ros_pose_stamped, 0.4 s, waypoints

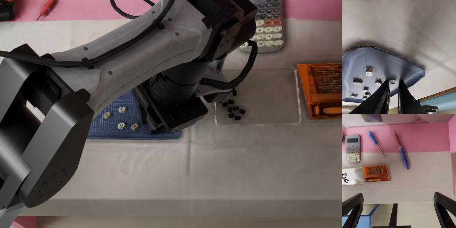R 278 -359 303, 48 1 -87, -1 -100 -2, 98. L 273 51 16, -20 31 -93, -85 -53 1, 15. Camera -6 -1 835, 34 3 -94, 1 -100 -3
right_pose: {position: {x: 0.2779, y: -0.3588, z: 0.3025}, orientation: {x: -0.968, y: 0.009, z: -0.250, w: 0.006}}
right_gripper: {position: 0.0982}
left_pose: {position: {x: 0.2725, y: 0.0507, z: 0.0161}, orientation: {x: -0.859, y: 0.477, z: 0.166, w: 0.087}}
left_gripper: {position: 0.0152}

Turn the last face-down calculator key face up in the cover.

right_pose: {position: {x: 0.2779, y: -0.3588, z: 0.3027}, orientation: {x: -0.968, y: 0.009, z: -0.250, w: 0.006}}
left_gripper: {position: 0.0004}
